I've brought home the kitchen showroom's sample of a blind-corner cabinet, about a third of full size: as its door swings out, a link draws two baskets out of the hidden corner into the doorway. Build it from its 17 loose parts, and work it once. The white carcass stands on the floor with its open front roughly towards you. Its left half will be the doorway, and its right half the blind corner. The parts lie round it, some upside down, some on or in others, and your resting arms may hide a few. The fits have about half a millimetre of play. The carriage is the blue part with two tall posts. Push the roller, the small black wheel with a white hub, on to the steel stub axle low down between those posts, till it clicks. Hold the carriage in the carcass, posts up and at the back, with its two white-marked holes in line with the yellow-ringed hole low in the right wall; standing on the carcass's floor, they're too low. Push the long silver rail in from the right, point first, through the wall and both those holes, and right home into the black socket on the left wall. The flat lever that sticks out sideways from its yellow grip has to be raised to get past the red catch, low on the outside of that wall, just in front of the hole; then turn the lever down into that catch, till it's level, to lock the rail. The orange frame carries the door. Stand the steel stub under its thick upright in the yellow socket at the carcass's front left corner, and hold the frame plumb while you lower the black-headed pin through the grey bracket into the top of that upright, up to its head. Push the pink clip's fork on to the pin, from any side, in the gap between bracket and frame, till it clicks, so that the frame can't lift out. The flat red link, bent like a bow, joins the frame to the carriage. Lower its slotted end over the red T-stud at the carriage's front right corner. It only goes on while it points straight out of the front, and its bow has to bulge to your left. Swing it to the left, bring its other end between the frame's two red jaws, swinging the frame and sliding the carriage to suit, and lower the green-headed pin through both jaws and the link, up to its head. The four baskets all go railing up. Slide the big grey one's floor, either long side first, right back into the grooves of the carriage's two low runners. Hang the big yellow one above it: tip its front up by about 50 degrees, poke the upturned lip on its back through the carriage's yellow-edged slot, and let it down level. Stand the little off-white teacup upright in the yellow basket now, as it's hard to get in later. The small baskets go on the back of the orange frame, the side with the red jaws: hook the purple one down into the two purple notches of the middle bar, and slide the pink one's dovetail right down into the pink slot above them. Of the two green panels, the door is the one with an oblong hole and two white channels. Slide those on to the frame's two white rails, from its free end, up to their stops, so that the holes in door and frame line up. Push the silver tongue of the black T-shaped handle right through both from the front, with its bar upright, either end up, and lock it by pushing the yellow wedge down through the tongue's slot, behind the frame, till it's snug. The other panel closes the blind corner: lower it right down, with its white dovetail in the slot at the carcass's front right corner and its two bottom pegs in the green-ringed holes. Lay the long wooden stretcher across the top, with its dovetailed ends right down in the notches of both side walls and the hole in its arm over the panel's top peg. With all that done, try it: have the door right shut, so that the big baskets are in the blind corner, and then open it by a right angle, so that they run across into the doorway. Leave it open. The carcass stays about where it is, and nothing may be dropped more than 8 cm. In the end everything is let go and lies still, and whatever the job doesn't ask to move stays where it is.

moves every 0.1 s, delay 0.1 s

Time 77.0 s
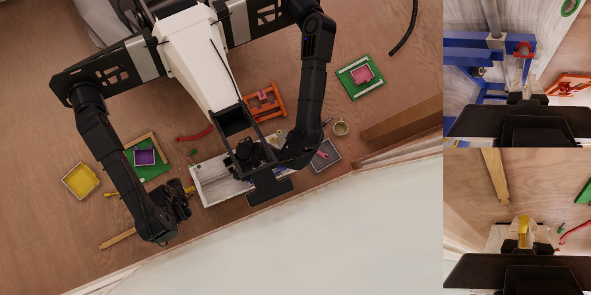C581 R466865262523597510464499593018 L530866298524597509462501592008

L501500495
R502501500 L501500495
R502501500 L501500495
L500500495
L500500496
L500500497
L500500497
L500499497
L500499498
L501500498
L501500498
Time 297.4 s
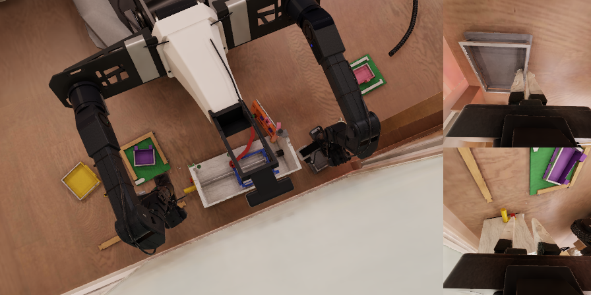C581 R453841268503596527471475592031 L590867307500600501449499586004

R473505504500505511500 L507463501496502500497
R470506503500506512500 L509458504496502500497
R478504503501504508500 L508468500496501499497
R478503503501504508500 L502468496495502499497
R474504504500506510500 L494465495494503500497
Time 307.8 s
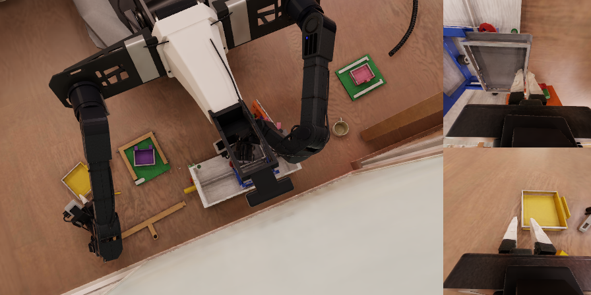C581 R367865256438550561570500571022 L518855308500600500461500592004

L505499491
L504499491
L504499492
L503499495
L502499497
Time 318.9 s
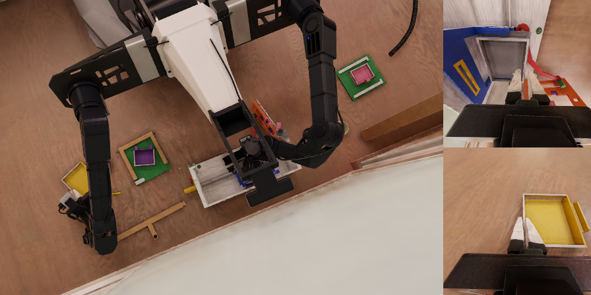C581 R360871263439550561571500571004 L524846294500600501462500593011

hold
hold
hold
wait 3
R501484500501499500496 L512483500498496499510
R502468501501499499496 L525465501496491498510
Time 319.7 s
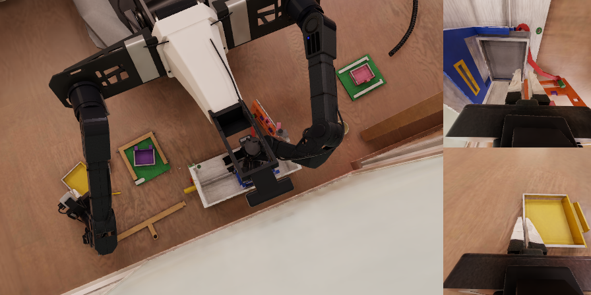C581 R360871263439550561570499571004 L525846295501600501462500592012

R510457505505495494496 L536455495494488498510
R517456507507491489496 L541454488493487498505
R522464510507491488496 L541463484494488498509
R522472510506491489496 L538471484495489498507
R518482508504493491496 L530480488497492499500
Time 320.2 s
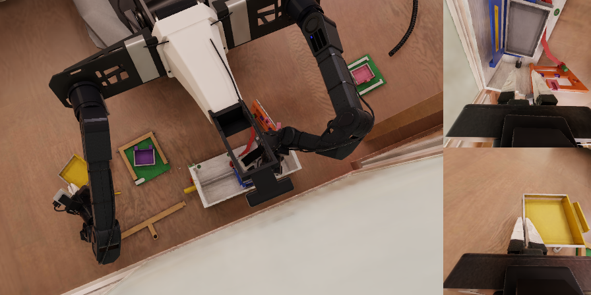C581 R365855268439553560561482577004 L539829293504600494446508584028

R518486508503493491496 L532484493498493499505
R518487508504492490496 L535484494498492499500
R518488508504493491496 L535485495498492499500
R519490507503493490496 L536488500498492499506
R520491507503492488496 L539493507499491499506
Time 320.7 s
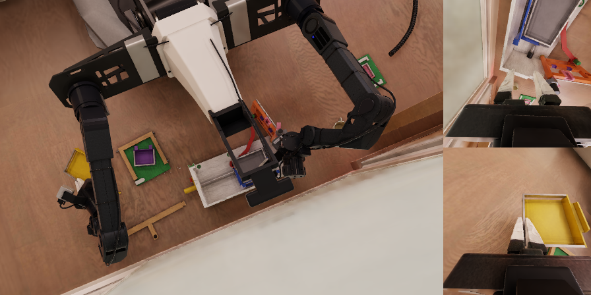C581 R373850272441559556546468583004 L554822290506599491437511577035

R519491506503493490496 L535496509500492499500
R520491505503492490496 L533500510500492499507
R523492504503491488496 L533505513500492499507
R520493504503493490496 L529506514500493498500
R518494503502494491496 L526511515501493499500
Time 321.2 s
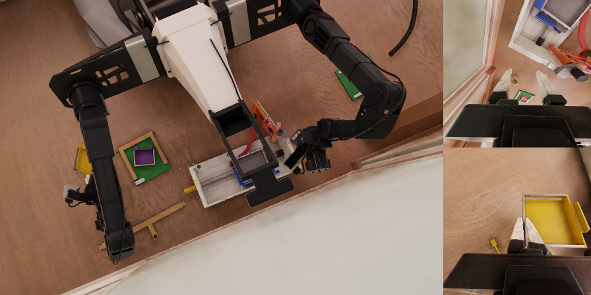C581 R382847275446567552527456586004 L569822295507599491428511568045

R519494503502493490496 L525517517501493500500
R521493504503493490496 L528521520502492499500
R523493503503492489496 L527523523503492500510
R525493502503491488496 L526525524503492501510
R521493502502493490496 L522521520503493500506
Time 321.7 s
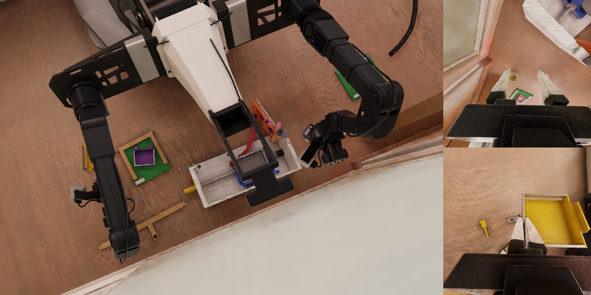C581 R392844276452573549508449585004 L581830301507599492420510559052

R519493502502493490496 L521521521503493500500
R520493502503492490496 L523522521503493501500
R521494502503493490496 L525523523503492500500
R523494502503492488496 L526524523503492501510
R524493502503491487496 L526525523502492502510
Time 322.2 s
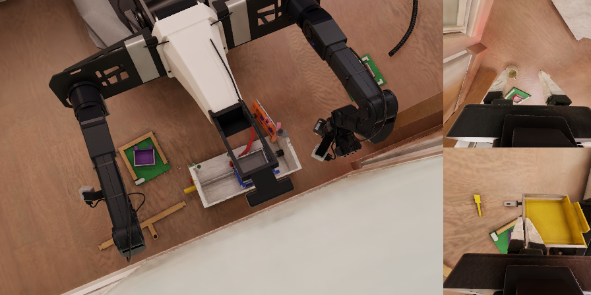C581 R401842278460579547488445582004 L591839309506600494414508550056

R520493502502493490496 L523521520503493501506
R519493502501494491496 L524522518502493500506
R520493502502493490496 L525523517501493501505
R521493503502493489496 L527523519502493501500
R520494502502493489496 L528524516503493502506
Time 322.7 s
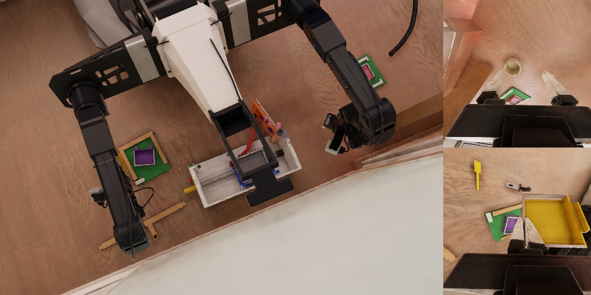C581 R411840279469583546467445577004 L602848317503600496408505540068

R520494503502493490496 L530525512503492502506
R520494503502492490496 L533527511504492502500
R513495502501495493496 L521518509503495501500
R516494503501494491496 L509510507
R523492504503491487496 L500504504
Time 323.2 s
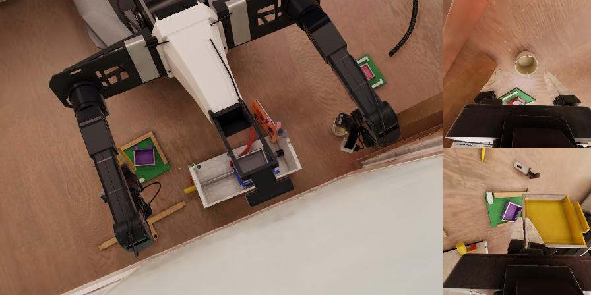C581 R419838280477586545450450571004 L615857321501600499405502531074

R530491505503489484496 L499502502
R530490505502489484496 L499501501
R530490506502489483496 L499501502
R529490506502489483496 L500501501
R518494503501494490496
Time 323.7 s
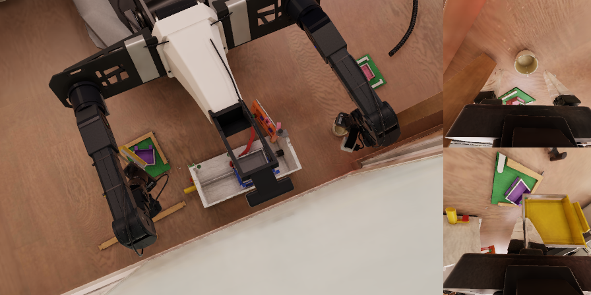C581 R434834283493588547424465555004 L614857321501600500405501531074

R516494504501495492496
R516494505501493491496
R518494505502493489496
R511496503501496494496
R509497502500497495496
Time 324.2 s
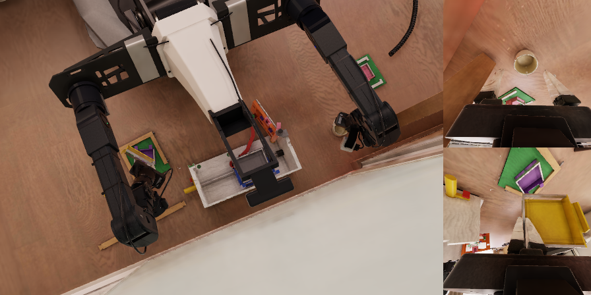C581 R441832285501588548415475547004 L614858321501600500405501531074

R509496502500497495496
R508496502501497495496
R508496502501497495496
R507497503500497496496
R508497502500497496496
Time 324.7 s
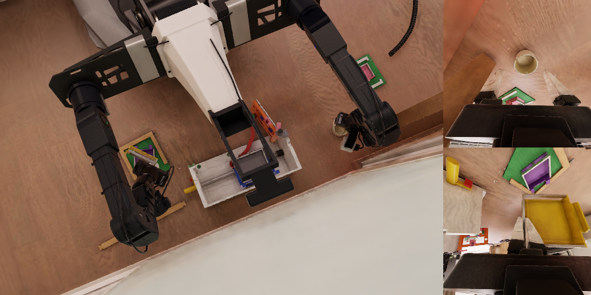C581 R444831286505587549411481542004 L614858321501600500405501531074

R508497503501497496496
R505498501500498497496
R503498501
hold
hold
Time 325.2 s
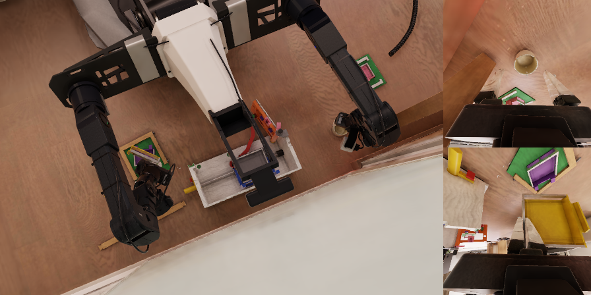C581 R446830286507587549409485540004 L614858321501600500405501531074

hold
hold
R511496504501496493496 L499500500
R521493507501491487496 L499499500
R527492509501489484496
R528492509501489483496
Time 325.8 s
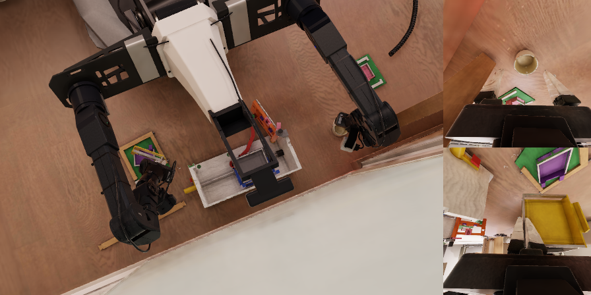C581 R451828288513585551405495532004 L614858321501600500405501530074

R529492509500489483496
R528493509500490483496
R529492510500490483496
R528493510499490483496
R529493511499490482496
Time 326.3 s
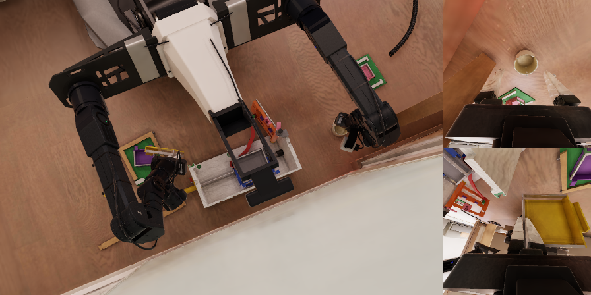C581 R465824293527580554404523513004 L614858321501600500405501530074

R528493512499490483496
R527494512499490483496
R528494512499490483496
R527495512498491483496
R527494512498491483496
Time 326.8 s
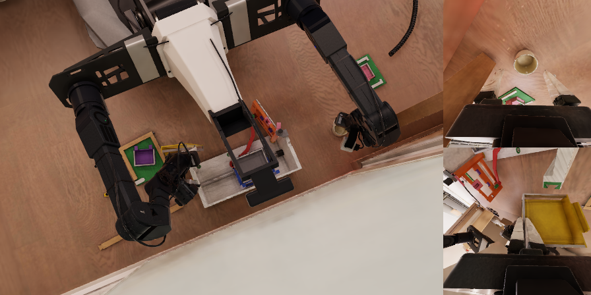C581 R478821297539571558414551496004 L614858321501600500405501530074

R526495512498491483496
R527495511498491483496
R526496509497491483496
R526496508496491483496
R525497505495492483496
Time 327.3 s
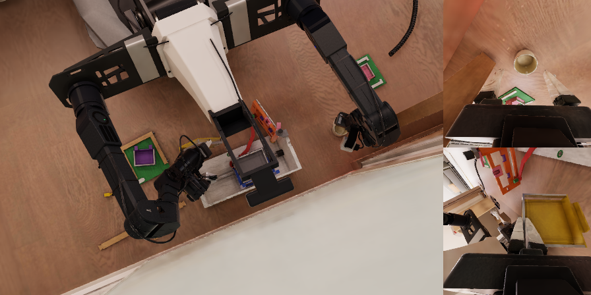C581 R490818302549561562435573480004 L614858321501600500405501530074

R525497504495492483496
R524499501495492483496
R524499499494492483496
R522500498494493484496
R522500498494493483496
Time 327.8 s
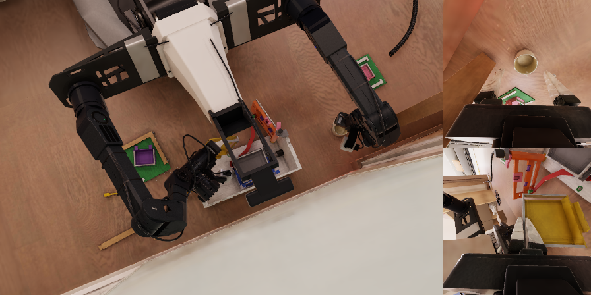C581 R502816302558552563463585463004 L614858321501600500405501530074

R521503496493493484496
R521505495493493484496
R521506494493493484496
R521509494493493484496
R520511493493494485496
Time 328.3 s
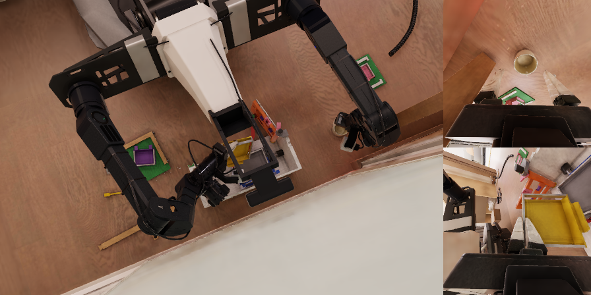C581 R512816300563542565495586449004 L614858321501600500405501530074

R517511494494495488496
R513510495496496491496
R510508496497497492496
R508508495497498494496
R506507496497498495496
